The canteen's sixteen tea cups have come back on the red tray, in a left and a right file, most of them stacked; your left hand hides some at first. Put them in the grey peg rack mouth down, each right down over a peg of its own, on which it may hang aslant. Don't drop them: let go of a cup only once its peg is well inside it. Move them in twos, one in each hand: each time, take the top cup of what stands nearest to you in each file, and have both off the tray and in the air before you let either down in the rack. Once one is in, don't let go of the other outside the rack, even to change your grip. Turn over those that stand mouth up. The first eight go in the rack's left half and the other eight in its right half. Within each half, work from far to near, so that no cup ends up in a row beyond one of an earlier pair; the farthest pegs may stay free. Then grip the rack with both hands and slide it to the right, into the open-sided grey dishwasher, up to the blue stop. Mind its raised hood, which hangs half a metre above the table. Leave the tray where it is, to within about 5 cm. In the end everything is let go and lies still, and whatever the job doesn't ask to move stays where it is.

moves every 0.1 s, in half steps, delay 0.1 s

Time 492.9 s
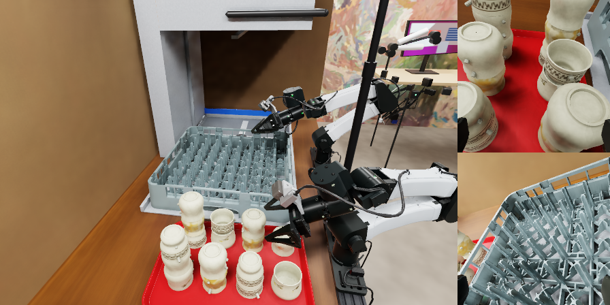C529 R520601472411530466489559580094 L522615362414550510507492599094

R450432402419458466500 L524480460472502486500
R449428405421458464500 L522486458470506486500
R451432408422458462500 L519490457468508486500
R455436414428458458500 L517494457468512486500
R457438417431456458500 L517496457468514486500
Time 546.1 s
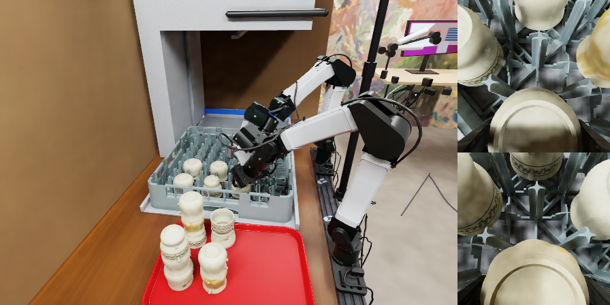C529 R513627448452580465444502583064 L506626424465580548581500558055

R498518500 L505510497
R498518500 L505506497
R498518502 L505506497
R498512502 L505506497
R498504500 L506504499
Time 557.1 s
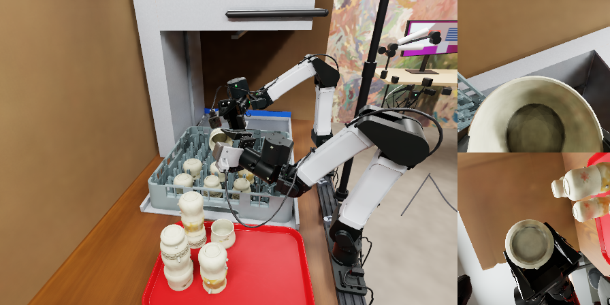C529 R495583440465510407528596500090 L490583418427484566530405509067

L502518498511502485490
L502516498506500489490
L502518498502500491490
L502518498500500492490
L502518498501500494490
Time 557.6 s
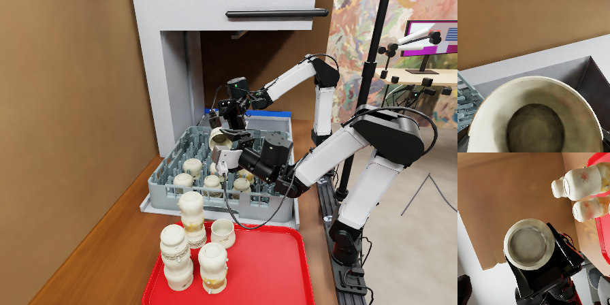C529 R495583440465510407528596500090 L490583418427484566526404505067

L502514498
L500510500
hold
hold
hold
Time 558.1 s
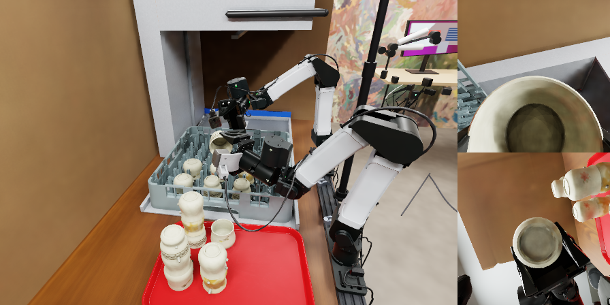C529 R495583440465510407528596500090 L490586418426485566523403505067

hold
hold
hold
R495502485500504500500
R489504470502508500500
R480508445505518497500
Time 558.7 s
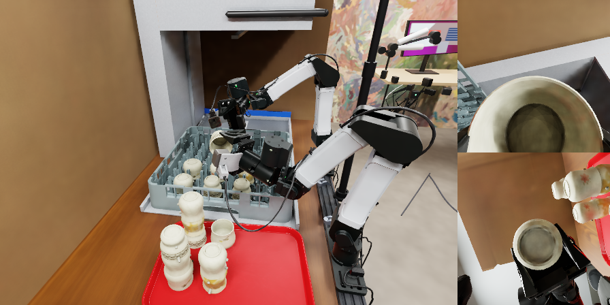C529 R494582440463510408527596500090 L490585418426485566524403505067

R476514419509526496500
R473514422510530498500
R470510437508534498500
R472506463506532499500
R477504478504526499500
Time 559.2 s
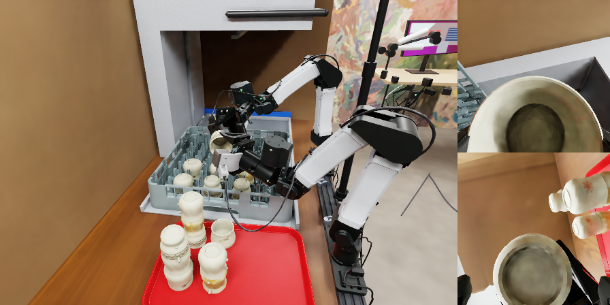C529 R491585424452517414528596503090 L490585418426485566524403505067

R482502492502518500500
R489498498500510500500
R495498497
R499496494
R501496494
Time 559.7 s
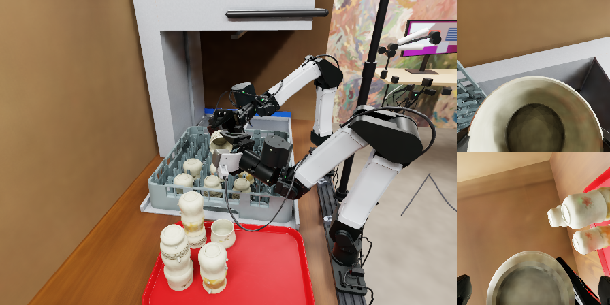C529 R489586424446518418529596502090 L490585418426485566524403505067

R501496494
R501496494
R501498496
hold
hold
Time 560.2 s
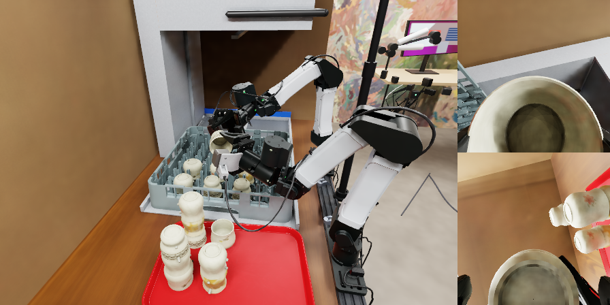C529 R489585423446517418529596501090 L490585418426485566524403505067

hold
R500500500500500500460
R500500500500500500460
R500500500500500500460
R500500500500500500460
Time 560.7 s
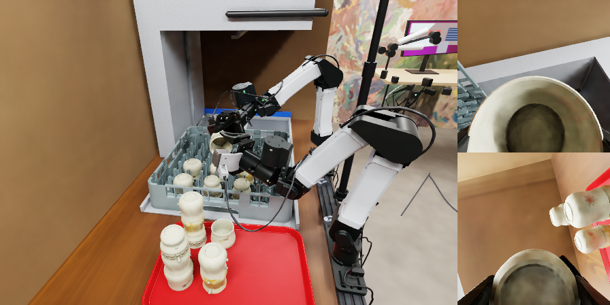C529 R489585423446517418529596501053 L490585418426485566524403505067

R500502500500500500460
R500500500500500500460
hold
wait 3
L500500500500500500528
L500500500500500500528
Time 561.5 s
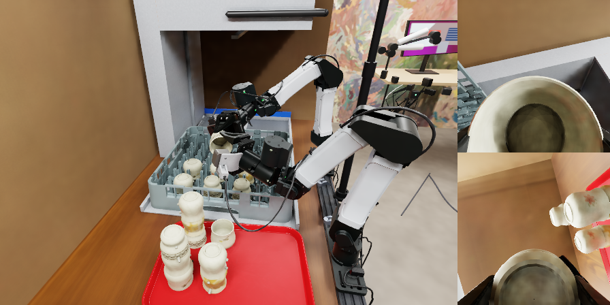C529 R489585423446517418529596501053 L490585418426485566524403505071

R499500506 L501500494498506500523
R501500514500498500490 L501502487496514501500
R500498529498496500490 L505502474496522501500
R500498539498492500490 L506502464494528501500
R512504546506492507490 L511508457484524503500
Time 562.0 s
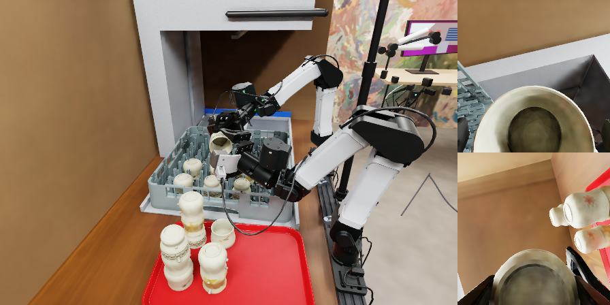C529 R489585425446517418529596501053 L489585413430485569526403505094

R526510544515492513490 L514516452473520508500
R549516536529492522490 L515520439458510515500
R567514537538494533490 L515518429448502524500
R580502538549492547490 L514518421437496532500
R583502541557494555490 L508518416430492536500
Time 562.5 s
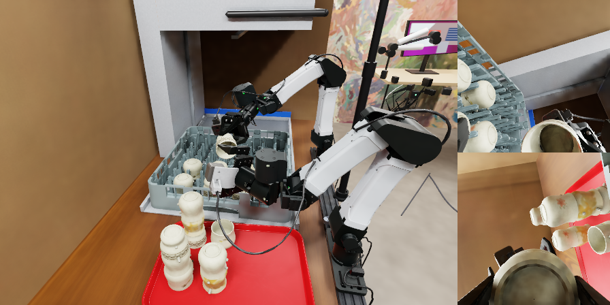C529 R497591431448527419523596518053 L489594398430504571524407529094

R585514541566492559490 L503518409422490537500
R586524539572490560490 L495510403417490541500
R588532538579486561490 L490498398410494540500
R592534535583480560490 L487496394407496534500
R588534538585476561490 L487496394404502529500
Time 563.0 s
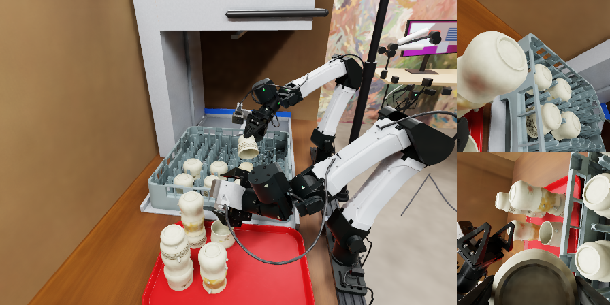C529 R515596438443544431492581558053 L490607378425534556522433570094

R586536539586474559490 L486496390403502523500
R580536540586472555490 L486500390404508513500
R575538543583472554490 L486508390409510503500
R565534543576472549490 L488508398416514498500
R560536542573474544490 L491506404421514493500
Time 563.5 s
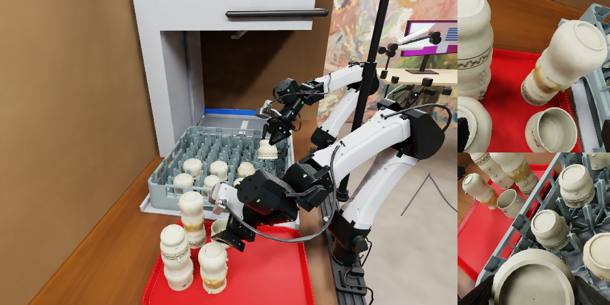C529 R533601443439556444459537583053 L490612359429561535526476594094

R546530535563476535490 L492500418433514492500
R538528533553480529490 L492498426443514492500
R520522526535488519490 L492492446462508496500
R512520520523494511490 L492486463478504501500
R507518513513498503490 L494482475489500505500
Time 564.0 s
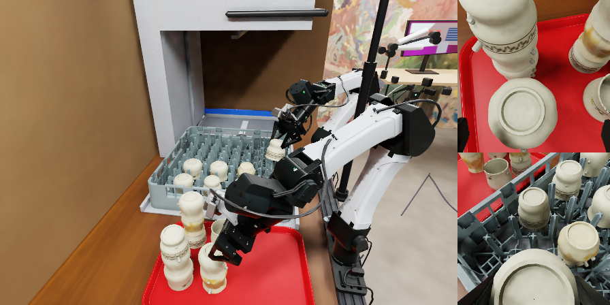C529 R540603447435560453444505583053 L490614350436574520535504594094

R508520510508498500490 L494482481495498503500
R508518508 L495482485
R510518508 L495482485
R508512507 L495484489
R503506505 L497490495
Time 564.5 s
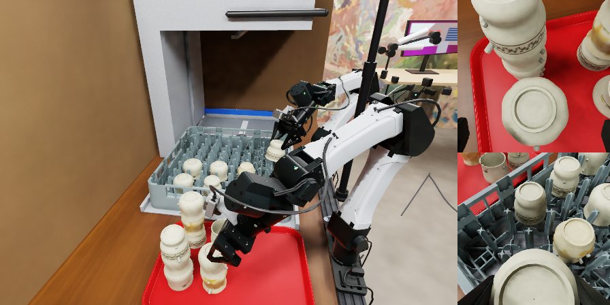C529 R541605448436561454443502582053 L490613347435574518534507594094

R500502502 L498496498
hold
hold
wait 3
L497512503502502498500
L493524504503502493500
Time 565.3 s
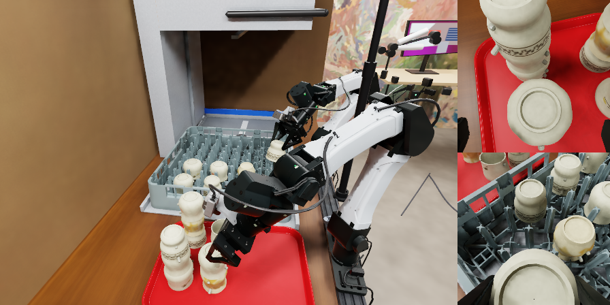C529 R541605448436561454443502582053 L489613347436574518534507594094

L485548507504504489500
L478562511503508487500
L478560513501508487500
L483554516499508488500
L485532516497508495500
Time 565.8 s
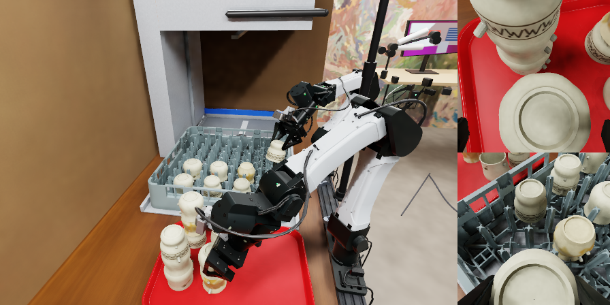C529 R541605448436561454443502582053 L487624347444580522536500593094

L486522513497506497500
L490510508496504501500
L492504508497504503500
L496500509497504503500
L498502509
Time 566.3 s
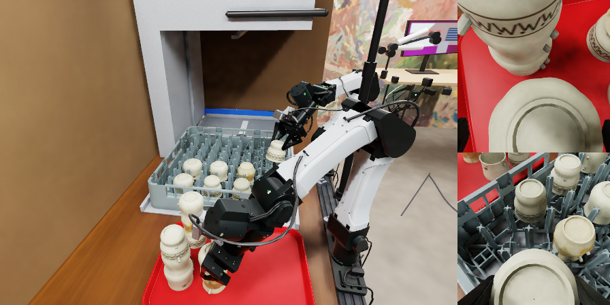C529 R541605448436561454443502582053 L486627347445581522536499593094

L498502509
L498502509
L500504508
L501504506
L503504503
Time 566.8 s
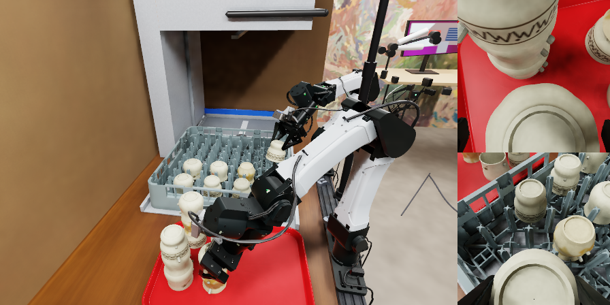C529 R541605448436561454443502582053 L485627348445580522538501593094

L504504501
L504504501
L502504502
L504504501
L505504503
L505504503
L504504501
hold
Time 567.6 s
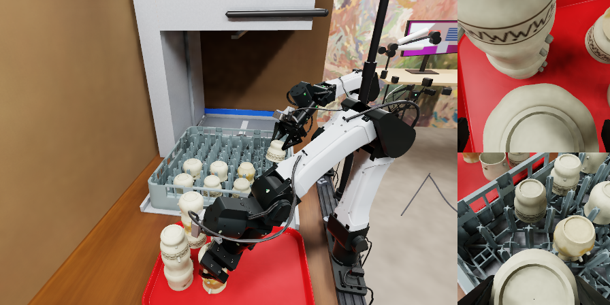C529 R541605448436561454443502582053 L485627348445581522538501592094

hold
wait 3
R500496500 L500498500500500500460
R500492498496502499490 L500498500500500500460
R499486496494502499490 L500498500500500500460
R499480494492502500490 L500498500500500500460
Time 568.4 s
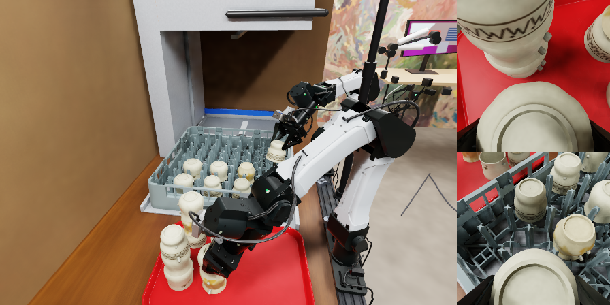C529 R541605448436561454444503583053 L485627349445581522538500592068

R499474494492502500490 L500488500498498502460
R496468493490502500490 L500476500499498506460
R494462491490502500490 L500454500497496513490
R493458487488500503490 L500436500498494517490
R492458483488500503490 L500418500499492523490
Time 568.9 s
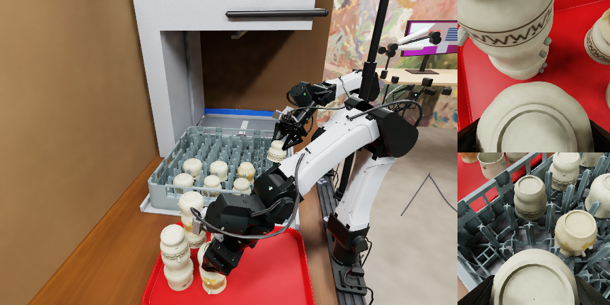C529 R541605448436562454446507584053 L485623348441578520538504593068

R494462483490498502490 L500412502499492525490
R494464483490498502490 L516416525499494523490
R494464483491498504490 L533426548500498518490
R494470483493498504490 L555444582501506514490
R494470481493498506490 L568460598502510510490
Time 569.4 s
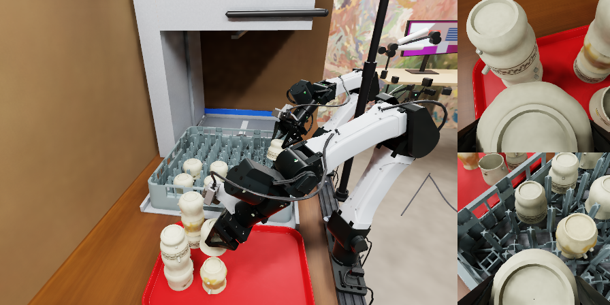C529 R541604447436562454448510585053 L490607356430569518537513592068

R492474483493498506490 L580474616503516505490
R490476484493498508490 L586482623503520505490
R491484486497498507490 L590490630507526503490
R493492487499496506490 L592498631509530502490
R494504489 L591508628512532497490
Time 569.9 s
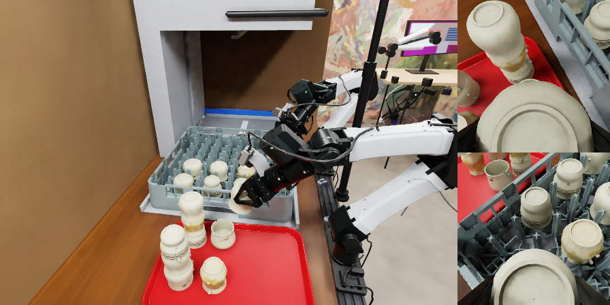C529 R541602445435559452447511584053 L510604386434566537560515579068

R496512491505496503490 L592514623511534495490
R499524494509496502490 L588520612512530491490
R499528494511496504490 L580520603514526491490
R497530497513494505490 L563520583514516491490
R498532498515492505490 L551522567512510489490
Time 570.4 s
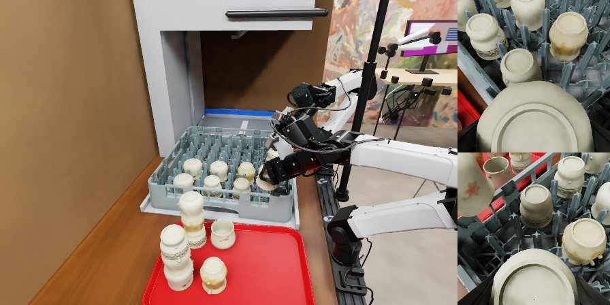C529 R540607445435560453446508584053 L530608413453564561582507556068

R496522499513494503490 L524516536506498490490
R497510497509494504490 L505508513503492493490
R497502495505496503490 L492500502501490496490
R497500495505496503490 L492496502503492497490
R498500492503496503490 L494496501502494500490
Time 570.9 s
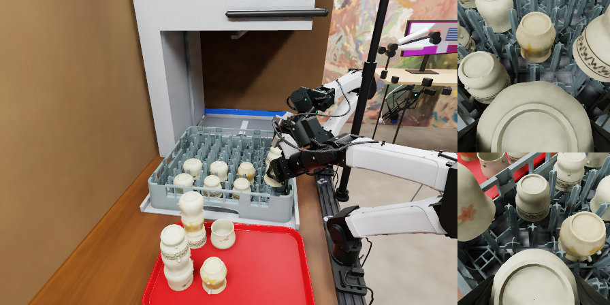C529 R540609445435562455445504584053 L534611417456565563584503555068

R498500492 L494496501
R499500496 L495496503
L497496503
L498496502
L498494500
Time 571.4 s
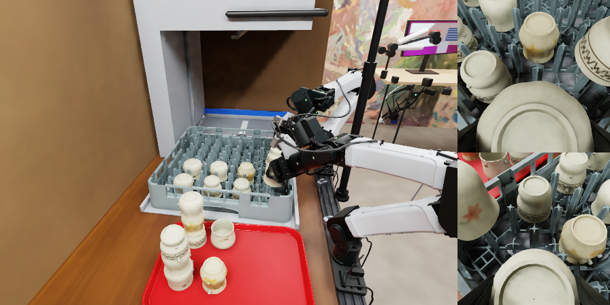C529 R540609444435561454444502583053 L533611417455565562582503557068

L498494502
L498494502
L498496502
L500496500
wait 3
R498514498503500495490 L500510502497500497490
R495530497508500488490 L501522504492502493490
R492558493514500481490 L499548506482502485490
R490574492517500476490 L498566509476502483490
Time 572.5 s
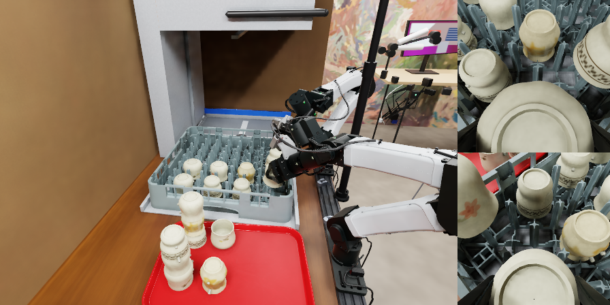C529 R539614444439567457444502583053 L533614417457568559582503557068

R490570494515500476490 L498564509478502482490
R493562495514500479490 L496554509483502487490
R493540497508500488490 L496530509490502492490
R493524497505500493490 L499522504492500493490
R496508499 L499510504
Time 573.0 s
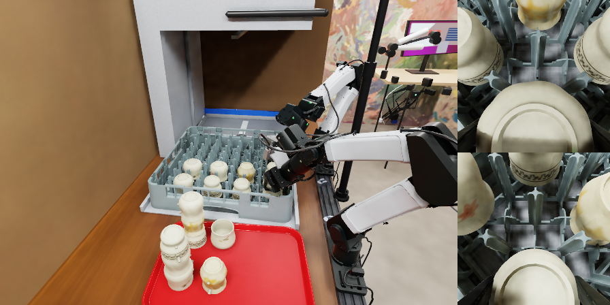C529 R538627443449578463444502583053 L533626418465580549583502556068

R498504500 L499500504
L499496504
L499496504
L499496504
L499496504
L499496504
L499496504
L499494504
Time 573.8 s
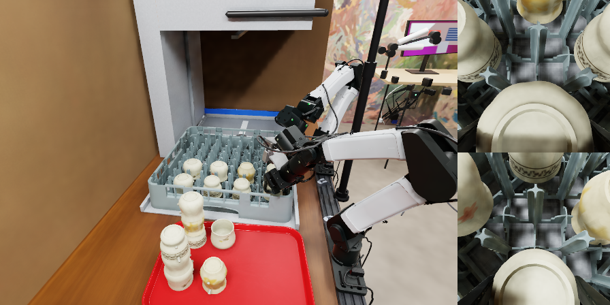C529 R538628443450579464443502582053 L533627418465581548583502556068

R498496500 L499496504
L500498502
hold
hold
R498496498500500500540 L500500500500500500527
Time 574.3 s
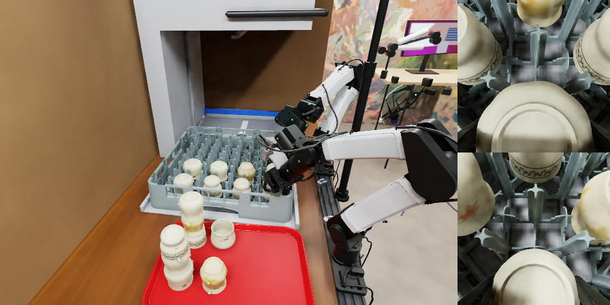C529 R538628443450579464443502582053 L533626419465580548583502556068

R498496498500500500540 L500500500500500500527
R498496498500500500534 L500500500500500500522
L502502498
L502504498
L502504498
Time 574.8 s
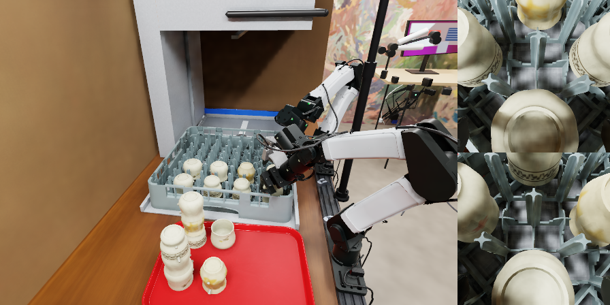C529 R538627443449578464444502583093 L532625419465580549583502556093

L502504498
L502504498
R502488500497500505500 L502490498505500503500
R502474500494500510500 L502476498510500506500
R500450500487500517500 L502454498517500513500
R500434500484500522500 L502440498522500516500
R500424500481500527500 L502432498524500517500
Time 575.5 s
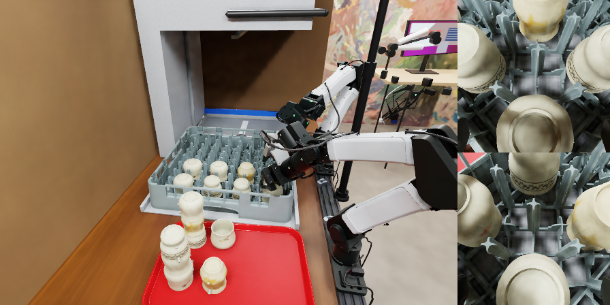C529 R537621443444573460444501583093 L532618419460573555582502557093

R502420498480500529500 L502428498527500519500
R494422499476504522500 L493438487522496518500
R486428501470508513500 L485448479518492517500
R473432498461514498500 L472468465511486514500
R468432495451518490500 L462480455506482511500
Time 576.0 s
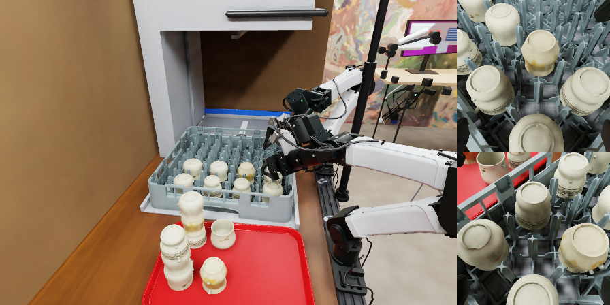C529 R535607443434559453446507584093 L531605417450558564580503560093

R461436488440518478500 L454498449504478507500
R458446485434518467500 L451510445499478504500
R453450480427518456500 L450528441496476501500
R452450476422516451500 L450542439495476497500
R450450476419514446500 L452552439495476495500
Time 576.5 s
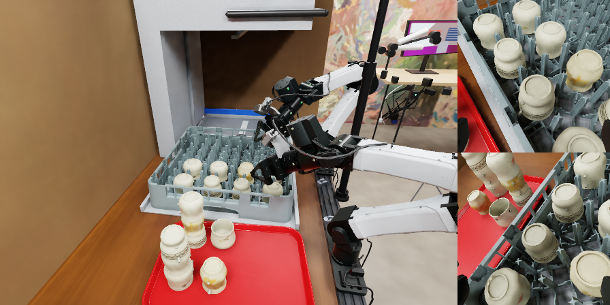C529 R524596443436551443464546581093 L519602406435553555566504575093

R450452476417512440500 L450558437492476492500
R448454477417510436500 L452564439492478492500
R446454479416506434500 L452572439492478490500
R449458482420504433500 L456574440493480487500
R451460484422500431500 L456574440493482487500
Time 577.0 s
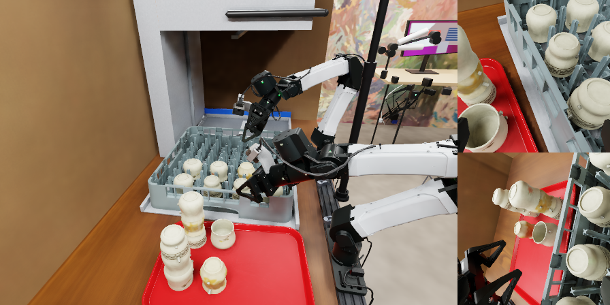C529 R509589441447541426498587550093 L506609393426554540550504587093

R456464485428496432500 L461572443495484489500
R457468489432494431500 L468574448495488489500
R463472492441492435500 L474568455495490489500
R466474495446492440500 L479566458495492489500
R474478495456490450500 L486560464496494491500
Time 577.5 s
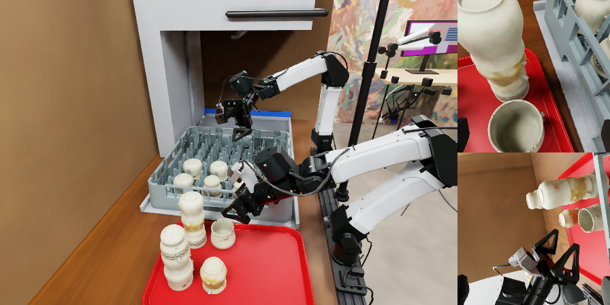C529 R497584440460527412534593513093 L496617383423556530538503592093

R481482498464490455500 L493554469496496491500
R494488499475492469500 L504546481496500491500
R500490500484496483500 L510538488498502492500
R504494501492498492500 L513532493499502494500
R502498502494498493500 L515530493498502492500
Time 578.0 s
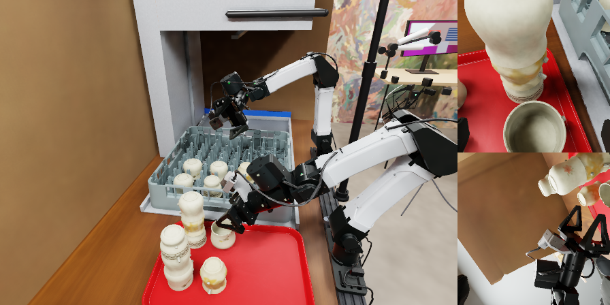C529 R494582439467520408550587501093 L493620380423557528536503593093

L515532493496502493500
L515530493496500493500
L513526493498500492500
L507514494
L503508497
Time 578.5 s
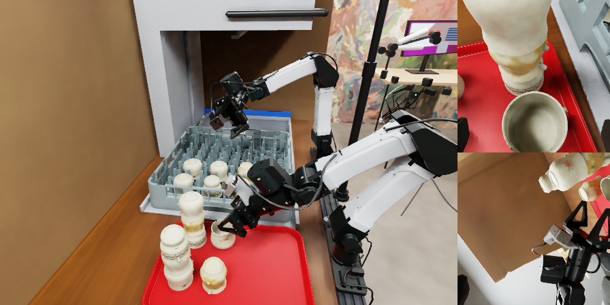C529 R495582439468519407552586500093 L494623379424559528536503593093

L504506499
L504504499
hold
hold
hold
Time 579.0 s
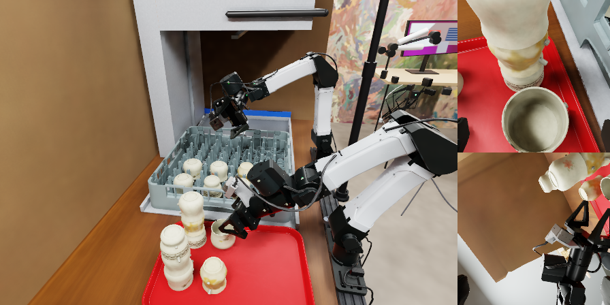C529 R494582439468519407552586500093 L495624379425560528537502593093

hold
L494512501500500498500
L491524504499502496500
L483548508496502491500
L478564511495502489500
L478564511495502489500
L484558510496502491500
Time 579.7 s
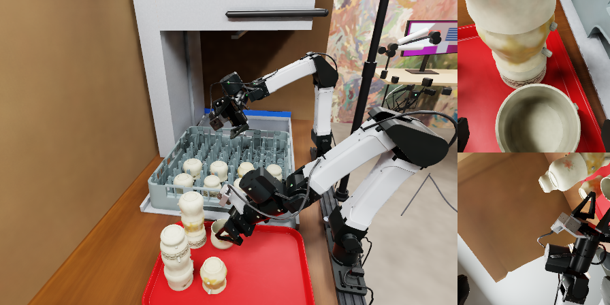C529 R494582439468519407552586500093 L492634380430566527537501593093

L488536509
L492524508
L493510508
L497506507
L497502507
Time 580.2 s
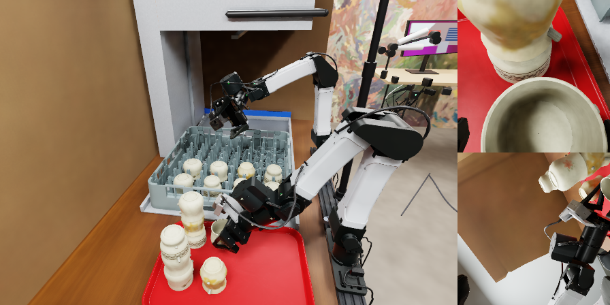C529 R494582439468519407552586500093 L490640380431568527537500593093

L497500507
L497500507
L497500507
L499500504
hold
hold
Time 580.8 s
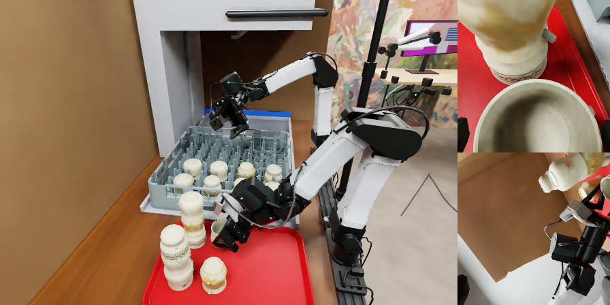C529 R494582439468519407552586500093 L490640381431567528538501592093

hold
hold
hold
L500500500500500500460
L500500500500500500460
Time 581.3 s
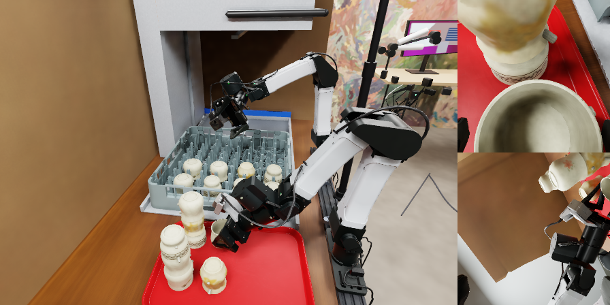C529 R494582439468519407552586500093 L490640381431567527538501593073

L500500500500500500460
L500500502500500498460
L500500502500500500460
L498500500500500500460
L500500500
